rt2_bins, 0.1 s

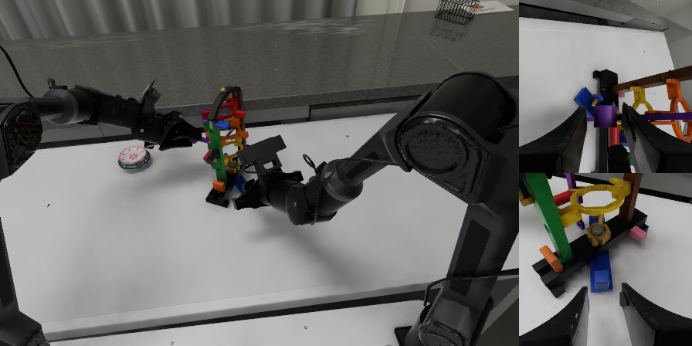R 331 -49 56, 72 33 -61, 42 -91 0, 27. L 461 82 99, 28 -78 -56, -32 -62 71, 34. Camera -172 -31 582, 72 -4 -70, -9 -99 -4

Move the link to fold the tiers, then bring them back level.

0 128 128 128 128 128 128 187 128 128 128 128 128 128 255
